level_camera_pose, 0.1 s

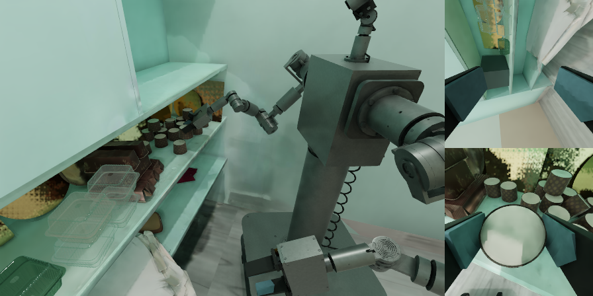R -185 480 1020, -82 58 -3, -4 0 100, 61. L 79 514 280, -94 33 -4, 33 95 2, 82. Base. Head -33 40. Camera 609, 0 51 86, 100 0 0
R454620505418558497496500600061 L520629320406533496533595502082 B500500500 E500500

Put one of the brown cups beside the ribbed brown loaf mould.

R446618494419558489486500599054 E501500
